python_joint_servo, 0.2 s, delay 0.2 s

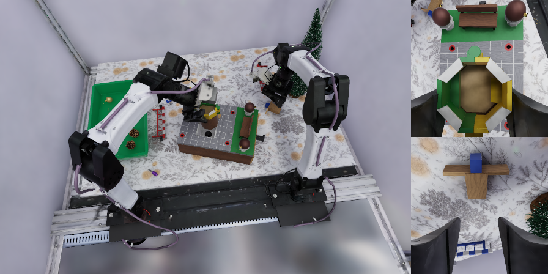R joints 0 118 97 -67 -2 -55, 384 -324 76, 4 4 -100, 82 -57 1, 52. L joints -35 96 91 -55 47 64, 267 4 230, -12 -80 -59, -94 28 -19, 67. Camera -167 44 881, 46 -3 -89, -11 -99 -2
right.servo_j([0.003, 2.061, 1.699, -1.175, -0.038, -0.958])
right.gripper.move(0.052)
left.servo_j([-0.604, 1.668, 1.589, -0.960, 0.823, 1.123])
left.gripper.move(0.067)

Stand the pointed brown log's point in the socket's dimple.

right.servo_j([0.003, 2.070, 1.707, -1.181, -0.044, -0.960])
left.servo_j([-0.599, 1.684, 1.581, -1.012, 0.813, 1.141])
left.gripper.move(0.027)
